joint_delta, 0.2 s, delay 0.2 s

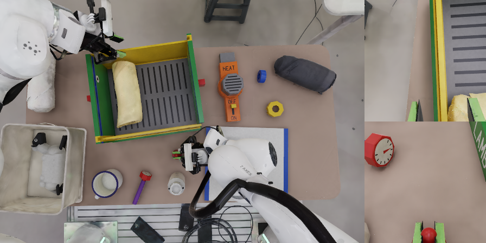R joints -3 8 42 -138 86 145 -130, 373 23 39, -6 79 -61, 100 7 0, 13. L joints -1 29 -10 -77 -29 113 82, 718 186 193, 6 -54 -84, -99 -17 3, 45. Camera 451 -5 845, 6 1 -100, -2 -100 -1

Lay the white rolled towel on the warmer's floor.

R501497499498501498499487 L512464521505513456435501
